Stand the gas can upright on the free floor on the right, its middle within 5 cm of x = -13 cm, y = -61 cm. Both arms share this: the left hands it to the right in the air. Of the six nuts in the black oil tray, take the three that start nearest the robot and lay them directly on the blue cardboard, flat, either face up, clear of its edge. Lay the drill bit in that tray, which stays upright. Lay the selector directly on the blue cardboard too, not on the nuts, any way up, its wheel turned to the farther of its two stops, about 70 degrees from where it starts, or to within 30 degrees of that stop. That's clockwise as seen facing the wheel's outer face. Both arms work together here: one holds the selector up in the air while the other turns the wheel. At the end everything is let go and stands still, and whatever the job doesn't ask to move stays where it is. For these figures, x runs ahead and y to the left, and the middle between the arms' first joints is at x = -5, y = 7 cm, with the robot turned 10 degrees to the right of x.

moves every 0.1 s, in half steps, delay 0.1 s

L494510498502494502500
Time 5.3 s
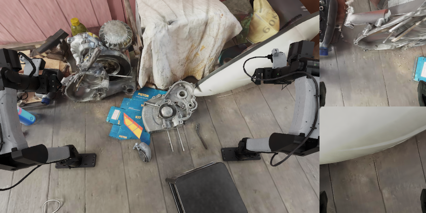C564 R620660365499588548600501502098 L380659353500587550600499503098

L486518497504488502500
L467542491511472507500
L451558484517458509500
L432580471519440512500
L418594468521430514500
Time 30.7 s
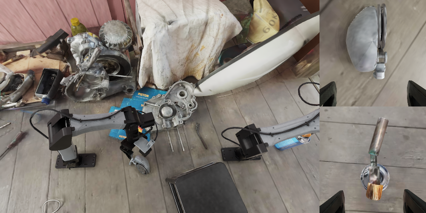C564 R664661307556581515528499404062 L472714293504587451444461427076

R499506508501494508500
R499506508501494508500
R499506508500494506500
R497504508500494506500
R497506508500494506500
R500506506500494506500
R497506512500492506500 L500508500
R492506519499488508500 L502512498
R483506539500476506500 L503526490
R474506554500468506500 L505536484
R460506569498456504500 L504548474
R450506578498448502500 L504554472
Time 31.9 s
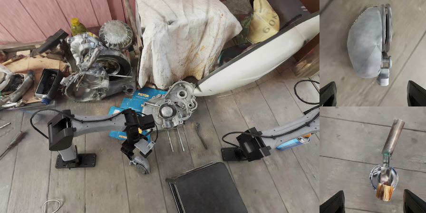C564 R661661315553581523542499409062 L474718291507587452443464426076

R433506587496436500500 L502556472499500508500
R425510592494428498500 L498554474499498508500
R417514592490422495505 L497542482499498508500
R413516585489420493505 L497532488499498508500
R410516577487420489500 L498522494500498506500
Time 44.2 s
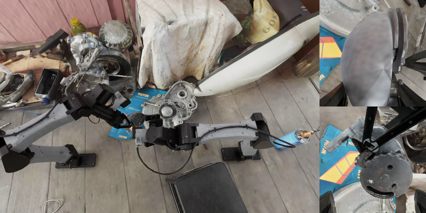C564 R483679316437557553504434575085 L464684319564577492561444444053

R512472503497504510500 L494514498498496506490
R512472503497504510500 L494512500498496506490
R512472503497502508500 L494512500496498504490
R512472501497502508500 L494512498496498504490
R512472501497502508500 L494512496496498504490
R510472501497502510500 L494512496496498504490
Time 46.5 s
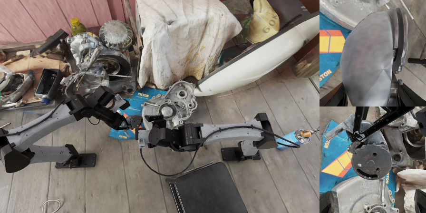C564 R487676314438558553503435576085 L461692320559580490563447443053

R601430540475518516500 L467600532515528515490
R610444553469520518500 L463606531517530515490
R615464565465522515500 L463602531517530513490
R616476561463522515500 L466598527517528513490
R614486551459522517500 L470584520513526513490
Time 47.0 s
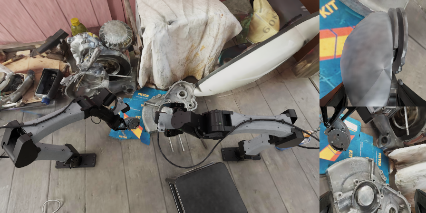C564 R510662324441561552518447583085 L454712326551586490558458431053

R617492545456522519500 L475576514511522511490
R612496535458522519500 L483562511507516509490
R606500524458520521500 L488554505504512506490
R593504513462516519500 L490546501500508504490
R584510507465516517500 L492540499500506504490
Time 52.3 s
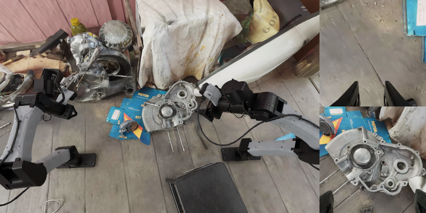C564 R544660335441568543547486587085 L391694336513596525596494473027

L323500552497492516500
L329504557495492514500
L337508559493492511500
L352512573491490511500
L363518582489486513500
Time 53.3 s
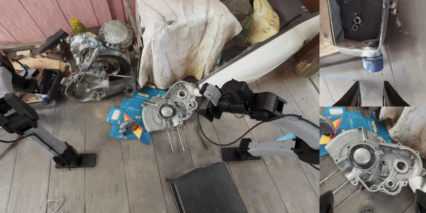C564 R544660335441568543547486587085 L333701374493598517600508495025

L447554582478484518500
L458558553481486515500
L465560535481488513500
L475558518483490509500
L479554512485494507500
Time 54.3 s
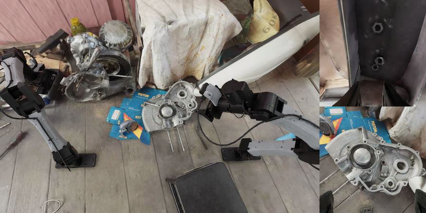C564 R544660335441568543547486587085 L326714388488599506599512500025

L497522492490500503500
L497522492490500503500
L499522492490500503500
L499522492490500503500
L499522492490500501500
L497522492490500501500
L497522492490500503500
L499522492490500503500
L499522492490500503500
L499522492490500501500
L501530490488498503500
L503538490488498505500
L505556488484498505500
L507570483482496503500
L509576485482496503500
L512584481482496503500
L506578480482498503500
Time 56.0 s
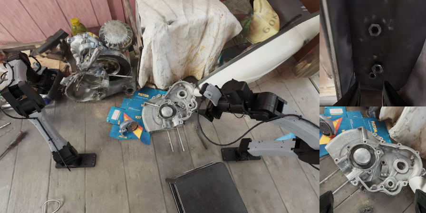C564 R544660335441568543547486587085 L326723388488599504599512500025

L504572478482498503500
L497562482486498503500
L498562480486498503500
L498556478484498501500
L500550480484498501500
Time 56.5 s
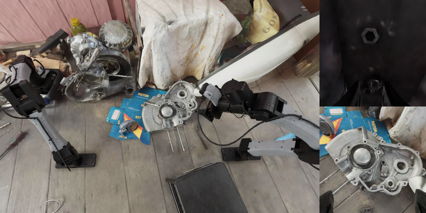C564 R544660335441568543547486587085 L326729387488599503599512500025

L499542482486498501500
L499538482486500503500
L501536482486500503474
L501536482486500503474
L499534482486500503486
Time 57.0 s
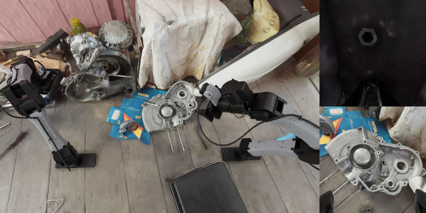C564 R544660335441568543547486587085 L326731387488599503599512500015

L499534482486498503486
L499534482486498503486
L501516490490498503490
L500498496492498505490
L504478496492498505490
L502458498494498506490
L504442504495498508490
L506430506497498508490
L508430505501498508490
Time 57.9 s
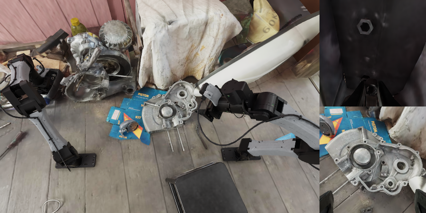C564 R544660335441568543547486587085 L328722387489599500599511500015

L510438501504498506490
L505444486508498507490
L500436480513500509490
L502438476515500509490
L504452474511500507490
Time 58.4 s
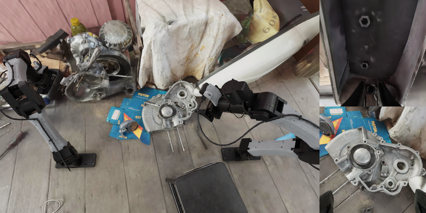C564 R544660335441568543547486587085 L330713386487599507599513501015

L499458482510500505490
L497456488510500503490
L494464494508502505490
L496474494
L497486492
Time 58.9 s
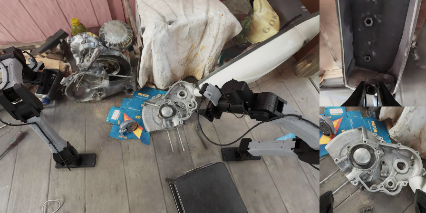C564 R544660335441568543547486587085 L330707385485598514599515501015

L497494488
L497494488
L497492490
L497492490
L495490490
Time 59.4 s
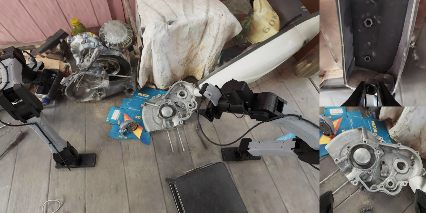C564 R544660335441568543547486587085 L331707385486598514599514501015

L495490490
L497490490
L497490490
L495492490
L495490490
L502490474496500500490
L509488459496502498490
L526476420496508494490
L539460389497512490490
L558446368501520488490
L575444361503524486490
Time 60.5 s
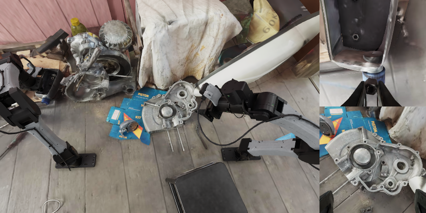C564 R544660335441568543547486587085 L337703369493599513600508497015

L604460370501532486490
L623474383499538486490
L642490401499540490490
L655500414499540492490
L666508427498540496490
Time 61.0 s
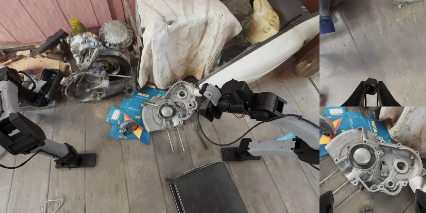C564 R544660335441568543547486587085 L362696345503599516597501476015

L664514431496538500490
L661524448494532504490
L655530462492524505490
L647542487489512511490
L640548507489504515490
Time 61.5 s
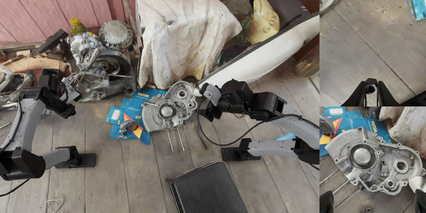C564 R544660335441568543547486587085 L400698338510598516582501443015

L634556529488496519490
L629562542488492523490
L611562549492488523490
L600554554498488520490
L569562540501490518490
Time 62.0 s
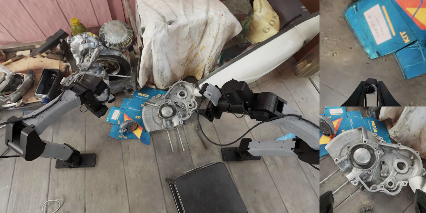C564 R544660335441568543547486587085 L430711344503600507578502437015

L550570530501492516490
L523568514501492516490
L510568507501494514490
L506548506501496510490
L502536506497498508490
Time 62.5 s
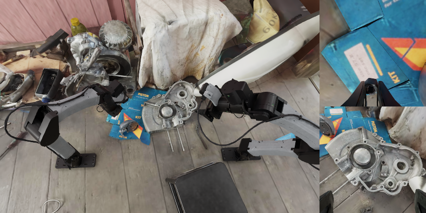C564 R544660335441568543547486587085 L439723349502600508579503439015

L498522506499498508490
L496516502499498508490
L494514502499498510490
L492514501499498510490
L494514502499498510490
L494512502499498510490
L494512502499498508490
L494512502499498508490
L494512502499500508490
L494512502499498510490
L494512502499498510490
L494512502499498508490
L494510502499500508490
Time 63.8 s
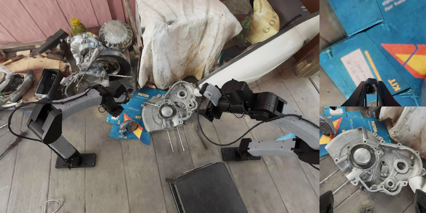C564 R544660335441568543547486587085 L440724349502600508579503439015

L494510502499500508490
L494510502499500508490
L488518497499498512490
L483528491497498514490
L483536493497498514490
L483544491497496516490
L483548491497496516490
L483548493499496516490
L481548492499498516490
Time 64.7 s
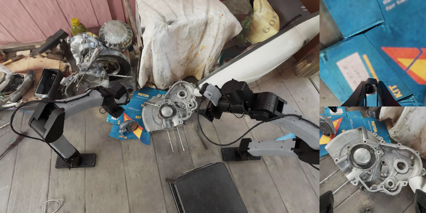C564 R544660335441568543547486587085 L440728349501600507580503440015

L481546492499498518490
L481540492499498518490
L481534492499498516490
L481526492499498514490
L481526492499498514490
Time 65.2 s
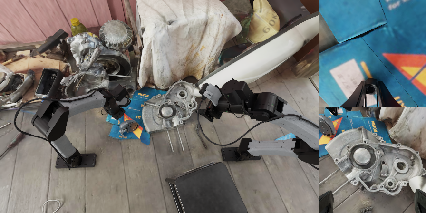C564 R544660335441568543547486587085 L440732349500600508580505440015

L481526492499498514514
L481526492499498514514
L481526492499498514511
L481522492499498514500
L482522495497498514500
L483522493497498514500
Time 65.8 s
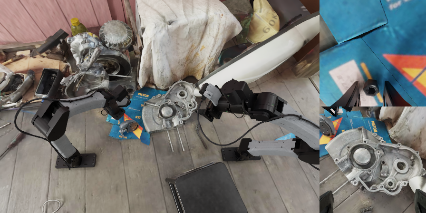C564 R544660335441568543547486587085 L440732349499600508580506440027

L484500501499498512500
L487478509501500510500
L483442511503496508500
L485410515508494505500
L461392505512478501500
L434384493516464497500
L393388478518438497500
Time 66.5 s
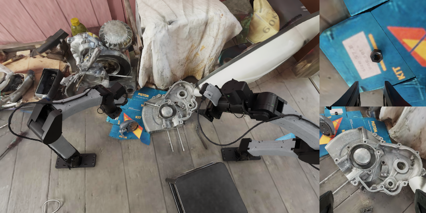C564 R544660335441568543547486587085 L433719345495600505583507445027

L368398464520420498500
L345414454518406497500
L337424453516400499500
L334434473514400499495
L334440491514404499495
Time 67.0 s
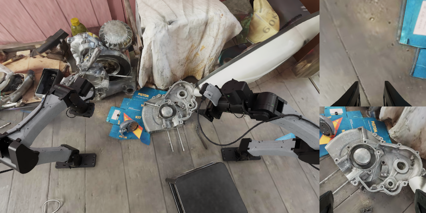C564 R544660335441568543547486587085 L403699336495599513600505504025

L330458517510404501500
L327466537510406503500
L323478552506408504500
L319492560502410506500
L330500571502414506500
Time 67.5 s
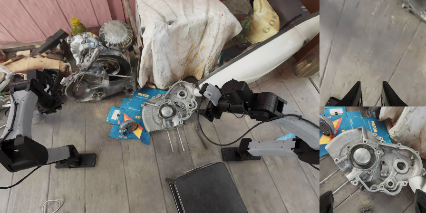C564 R544660335441568543547486587085 L367695343487599510575503566023

L337504578503414508500
L358510591505420510500
L372514598505424512500
L401524611503432514500
L421532618503438516500
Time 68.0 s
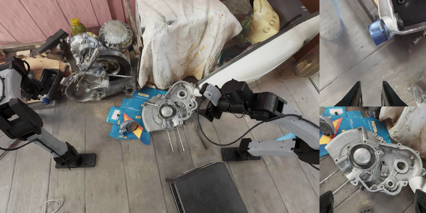C564 R544660335441568543547486587085 L340700364481598505535502594023

L438542605499446514500
L448548594497454512500
L453552565495464510500
L453556540491472507500
L463552515488482505500
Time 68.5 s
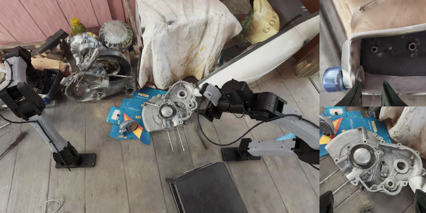C564 R544660335441568543547486587085 L330712383478598499510504599023

L468550503486492503500
L480530498492498501500
L486514499496500500500
L488502495
L488500495
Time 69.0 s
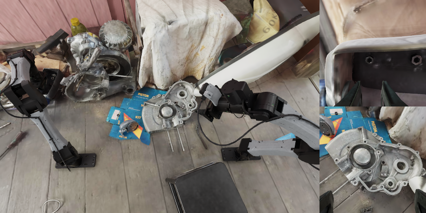C564 R544660335441568543547486587085 L329718385480598495507507599023

L488500495
L488500497
L488502495
L488502497
L488502495
L490502495
L488504495
L488504495
L489504493
L490504493
L490504493
L491514489494500500500
L493526483492500497500
L489540481490500497500
L490552479490500497500
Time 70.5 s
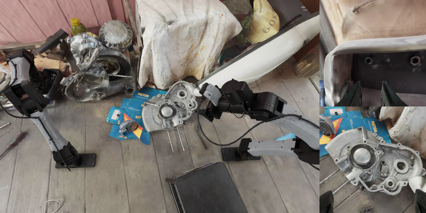C564 R544660335441568543547486587085 L329719385481598495507507600023

L488558479490500497500
L488562475488500495500
L488558477490500497500
L488558479490500497500
L492556479490502497500
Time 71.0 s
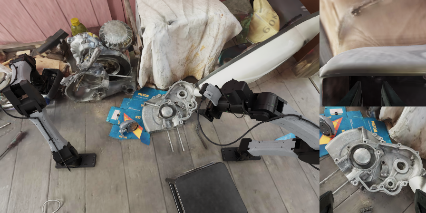C564 R544660335441568543547486587085 L327727384481598494506507600023

L493550481490502497500
L495544482490502497500
L496538480488502497500
L496536478488500497500
L496532480488500497500
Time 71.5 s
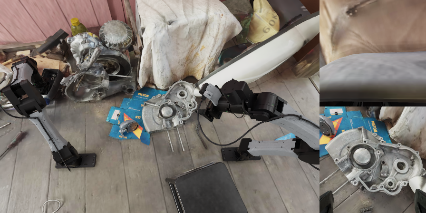C564 R544660335441568543547486587085 L327730384481598495507506600023

L494530479490500497477
L494528479490500497477
L495526482490500499490
L495526482490500499490
L493526481490500499490
